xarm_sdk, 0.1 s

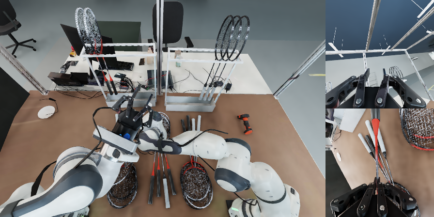R 419 218 180, 2 55 -84, -30 -80 -52, 7. L 316 62 761, 75 -43 51, -36 -90 -23, 47. Camera 6 8 1116, 58 -2 -81, 1 -100 3
right.set_servo_cartesian([419.3, 218.4, 179.7, -148.0, 8.8, -15.5])
right.set_gripper_position(70)
left.set_servo_cartesian([316.4, 61.8, 761.3, -24.7, -56.2, 179.1])
left.set_gripper_position(452)

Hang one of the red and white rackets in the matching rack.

right.set_servo_cartesian([444.7, 163.5, 257.1, -147.0, 20.8, -30.6])
right.set_gripper_position(0)
left.set_servo_cartesian([316.3, 61.8, 761.3, -24.8, -56.2, 179.3])
left.set_gripper_position(446)
